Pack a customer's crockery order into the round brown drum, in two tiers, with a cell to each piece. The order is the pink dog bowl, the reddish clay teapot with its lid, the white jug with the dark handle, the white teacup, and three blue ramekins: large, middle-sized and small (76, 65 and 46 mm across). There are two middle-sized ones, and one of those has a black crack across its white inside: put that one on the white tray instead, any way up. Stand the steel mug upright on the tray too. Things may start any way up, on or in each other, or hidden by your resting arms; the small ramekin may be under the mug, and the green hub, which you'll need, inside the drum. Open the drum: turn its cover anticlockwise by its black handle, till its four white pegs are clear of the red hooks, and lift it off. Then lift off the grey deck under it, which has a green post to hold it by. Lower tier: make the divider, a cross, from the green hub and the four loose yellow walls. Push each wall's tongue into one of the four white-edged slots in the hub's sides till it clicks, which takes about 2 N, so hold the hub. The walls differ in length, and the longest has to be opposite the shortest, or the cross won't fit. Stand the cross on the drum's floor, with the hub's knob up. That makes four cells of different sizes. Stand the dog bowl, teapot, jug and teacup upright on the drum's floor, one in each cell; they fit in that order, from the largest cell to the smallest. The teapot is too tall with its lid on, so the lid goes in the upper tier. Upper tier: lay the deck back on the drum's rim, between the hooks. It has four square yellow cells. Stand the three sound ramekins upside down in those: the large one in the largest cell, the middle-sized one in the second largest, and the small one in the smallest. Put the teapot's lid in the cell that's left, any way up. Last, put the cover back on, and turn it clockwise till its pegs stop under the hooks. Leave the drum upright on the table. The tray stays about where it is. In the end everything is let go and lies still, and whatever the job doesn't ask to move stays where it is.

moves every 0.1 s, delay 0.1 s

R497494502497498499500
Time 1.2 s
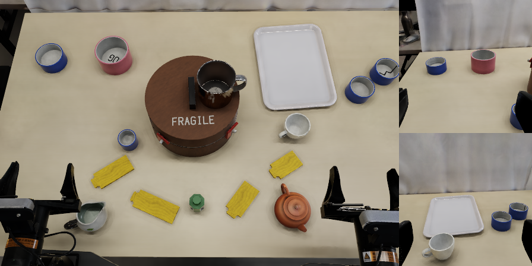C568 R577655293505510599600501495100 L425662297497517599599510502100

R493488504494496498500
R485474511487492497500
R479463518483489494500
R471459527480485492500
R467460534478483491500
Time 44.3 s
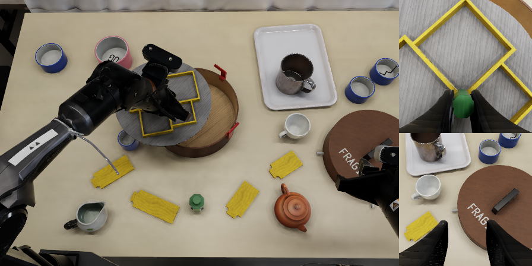C568 R581653295510570570599498488036 L480672336520591536586501449017

L424507514506469498490
L425512514506469499490
L426515510506470499490
L426517507506470499490
L429522507504471499490
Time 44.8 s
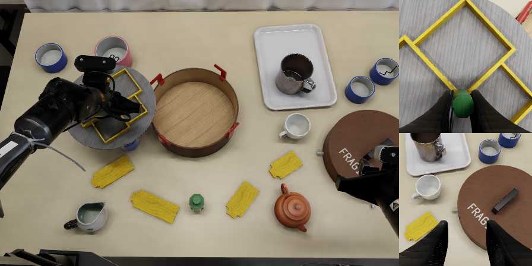C568 R581653295510570570599498488036 L449680338502590543599502490017

L433527508503471498490
L442534516501475498490
L449541523499478498490
L464534524499484499490
L475524524501489499490
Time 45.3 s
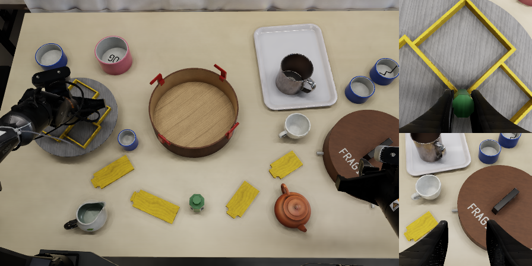C568 R581653295510570570599498488036 L424696341488591539597501526017

L486507520503494500490
L493498516504497500490
L496494511503499501490
L497493510503499501490
L497493509
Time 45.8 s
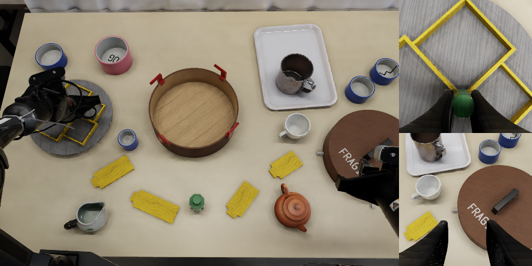C568 R581653295510570570599498488036 L420701344486592537595501532017

L497494508
L498495506
L499497504
L499498502
hold
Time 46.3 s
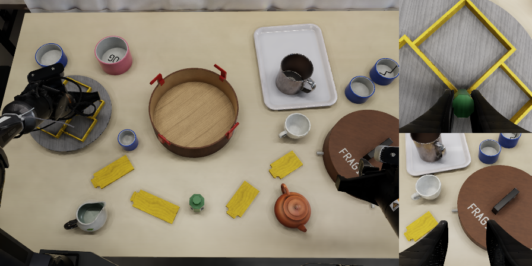C568 R581653295510570570599498488036 L420700346485591539594501533017

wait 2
L501502500
L501504500
L502507500500500499490
L503508500
L503509500
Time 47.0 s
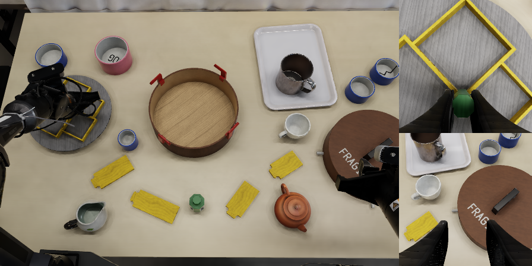C568 R581653295510570570599498488036 L419701347485591539594501533017

L502510498
L502511497
L502510497
L502508497
L502505497
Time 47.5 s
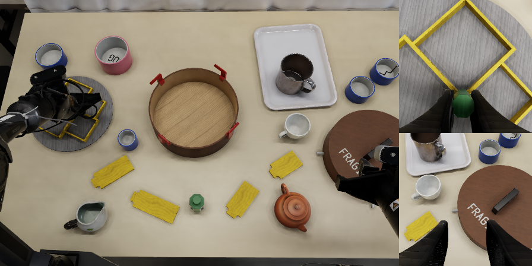C568 R581653295510570570599498488036 L420703347486591540594500534017

L502504497
L502503496
L501503496
L501503496
L501502497
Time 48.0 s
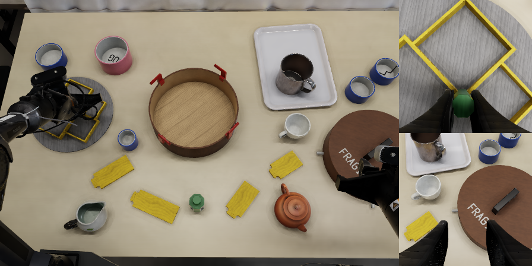C568 R581653295510570570599498488036 L420704347486591540594500534017

L501501498
L501501498
L501501498
L501501498
L500501499
hold
R492502504498495500500 L500501499499500500525
R484504508497489499500 L500501499499500500525
R465510514494476497508 L501496497499500500517
R450514518492466496508 L502490496
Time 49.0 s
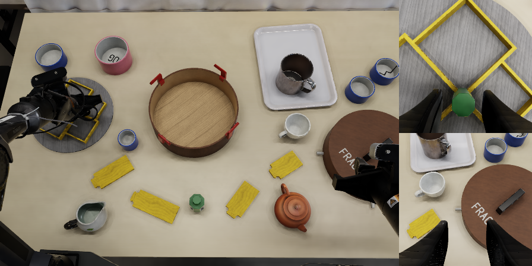C568 R578654296506573569600497495038 L420704346486591540594500533039

R436517517492458495500 L503478490
R430519515492455495500 L504469486
R426521508493454496500 L503458480501501501500
R425522502494454496500 L500451476502502501500
R424524494495454497500 L497442468505504502500
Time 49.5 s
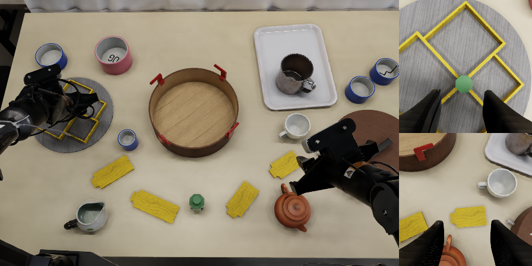C568 R552662302474582551586495551043 L421694342486590541594499533040

R424525488496455497500 L494436462508505502500
R426527480497456498500 L494436453510506503500
R429528475498457499500 L494439448510507504500
R434529469499459499500 L497446442511508504500
R438530465499461499500 L500452438511509504500
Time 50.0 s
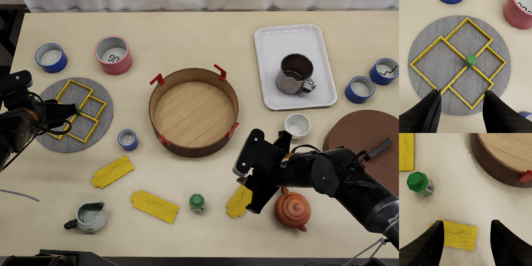C568 R522675296454587520539499592043 L419668326487582555597498525040

R453524470500470500500 L504462437512509505500
R466518476500478500500 L508470437512510506500
R482509486500488501500 L508482450509508505500
R491503494501494501500 L506490463506507504500
R496499497 L503495480503504502500
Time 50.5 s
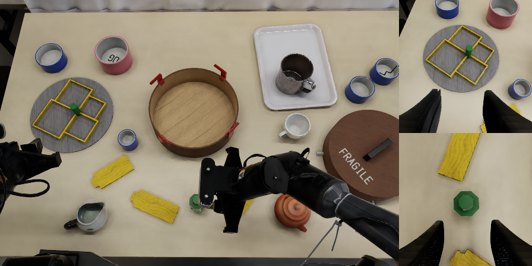C568 R507684286451587502505500600043 L421653303490569571599500513040

R498499498 L502498491
R499499498 L501499497
L501499498
L500499498
L500499498
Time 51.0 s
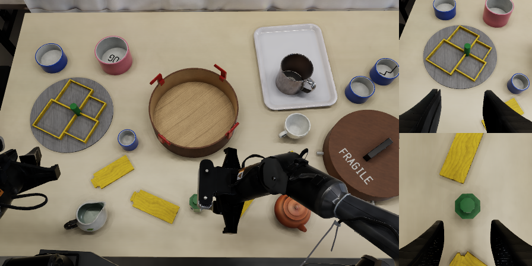C568 R506684286451587502504499600043 L421652300491568573599502510040

hold
hold
hold
L500498500
L500498501
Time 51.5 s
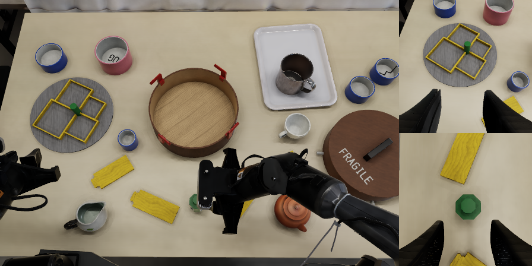C568 R506683286451587502503499600043 L421652299492568573599501510040

L500498501
L500498501
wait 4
R499504500
R497508500
R493517500
R490526500498499499500
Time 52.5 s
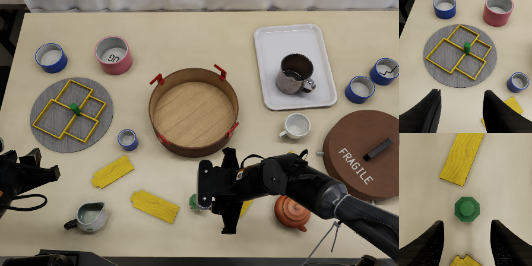C568 R505684286450586503503498600043 L421652299492568573599501510040

R489531500
R488531500
R489527500
R490524500
R494517499
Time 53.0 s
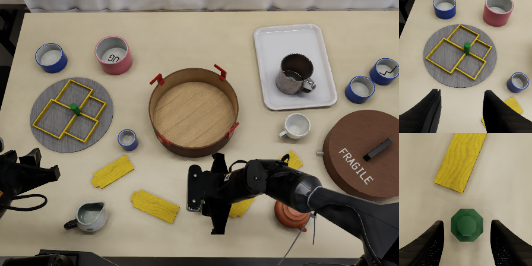C568 R500694287450586502503500600043 L421652299492568573599501510040

R496512499
R499508499
R500506499
R501505499
R501504499
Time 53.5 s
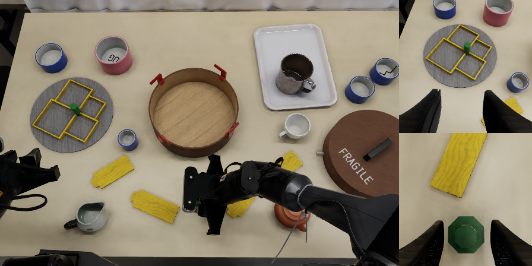C568 R499697287450586502503499600043 L421652299492568573599501510040

R501504498
R501504499
R501504499
R501502499
hold
R501500500500500500462
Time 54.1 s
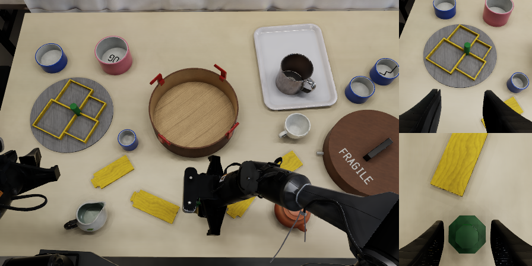C568 R499698287450587501503500600043 L421652299492568573599501510040

R501500500500500500462
R501501499500500500476
R500500499500500500488
R500500500500501500488
R501500500500501500488
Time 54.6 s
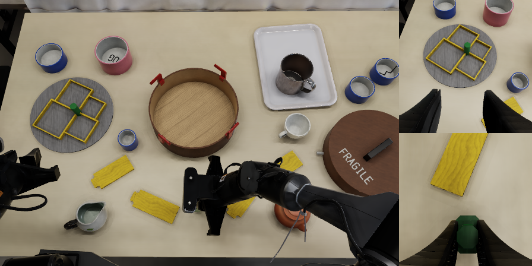C568 R499698287450587501503500600018 L421652299492568573599501510040

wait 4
R500495500 L504506504496504502500
R499489499 L507511507492509504500
R498475502499502502490 L515525513485519508528
R497463505498504505490 L521536517479528512528
R491446513494510514490 L529546517475535513516
R488436520490515521490 L532550515474537512500
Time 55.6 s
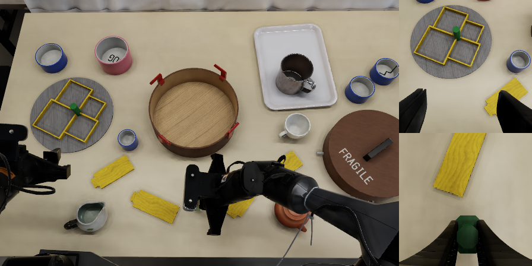C568 R499691287449586502507501600018 L425661303498580560599511488066

R486425528489518529490 L533552509474539511500
R485416531490518533490 L533554505475539510500
R488412531494516535490 L532555498475540508500
R491410531497515535490 L531556493476539507500
R495426524499510528490 L525543492481531505500
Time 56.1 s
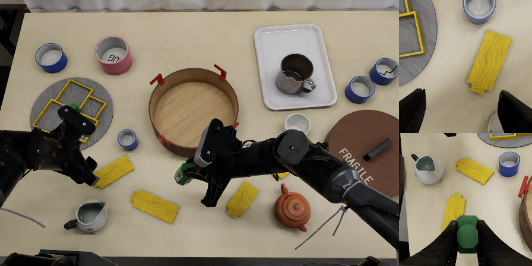C568 R496664298422562510529521593018 L438684306507597522575509435067

R498440518501507522490 L519532491486524503500
R498462509502502513490 L511516494492513501500
R498476504503500507490 L506507496496506500500
R498484502503499504490 L503502497
R498486501503498503490 L502501497
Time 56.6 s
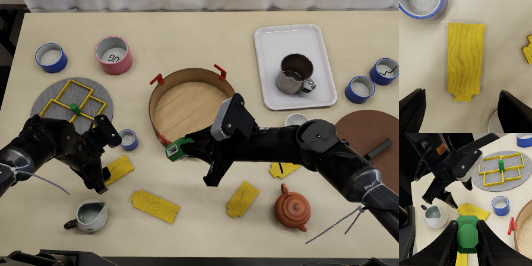C568 R496650304413545518533529590018 L443694304507600506556501417067

R498486501503498503490 L502501497
R498486501502498503490 L502501497
R498488501502499503490 L502500497
R499492500 L502500497
R500496500 L501500497
